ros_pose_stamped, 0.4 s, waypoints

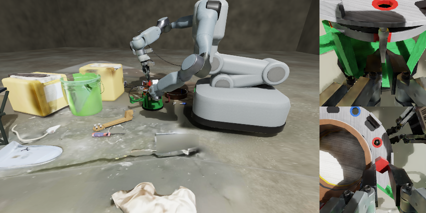R 410 22 266, -26 3 -97, 1 100 3, 15. L 370 30 129, 29 -83 -47, -94 -34 1, 7. Camera 43 1275 603, 20 -89 -40, -98 -22 0
right_pose: {position: {x: 0.4097, y: 0.0224, z: 0.2656}, orientation: {x: -0.005, y: -0.991, z: -0.015, w: 0.130}}
right_gripper: {position: 0.0155}
left_pose: {position: {x: 0.3695, y: 0.0301, z: 0.1289}, orientation: {x: 0.703, y: -0.492, z: 0.418, w: 0.297}}
left_gripper: {position: 0.0074}

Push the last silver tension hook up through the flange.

right_pose: {position: {x: 0.4098, y: 0.0225, z: 0.2658}, orientation: {x: -0.005, y: -0.991, z: -0.015, w: 0.130}}
right_gripper: {position: 0.0000}
left_pose: {position: {x: 0.3693, y: 0.0286, z: 0.1329}, orientation: {x: 0.702, y: -0.494, z: 0.418, w: 0.297}}
left_gripper: {position: 0.0000}
